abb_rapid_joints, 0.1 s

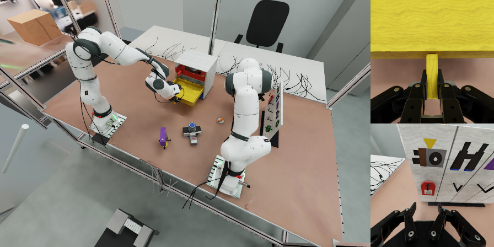R joints 36 35 -32 -102 -36 123 115, 656 -587 153, 6 -72 -69, -99 -11 2, 66. L joints -46 10 -15 -133 57 146 -105, 319 52 143, 50 -3 -87, -6 -100 0, 15. Camera -466 -403 1069, 53 25 -81, 43 -90 0
T_ROB_R: MoveAbsJ [36.1,34.9,-31.5,-102.0,-35.6,123.4,114.7], vmax, fine, tool0;
T_ROB_R: g_MoveTo 66.0;
T_ROB_L: MoveAbsJ [-45.8,9.9,-15.3,-133.0,56.5,146.4,-104.7], vmax, fine, tool0;
T_ROB_L: g_MoveTo 15.4;

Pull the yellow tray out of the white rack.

T_ROB_R: MoveAbsJ [38.6,32.2,-30.9,-100.8,-35.3,118.4,114.3], vmax, fine, tool0;
T_ROB_R: g_MoveTo 66.5;
T_ROB_L: MoveAbsJ [-46.1,9.8,-14.7,-132.9,56.1,146.2,-104.6], vmax, fine, tool0;
T_ROB_L: g_MoveTo 45.5;
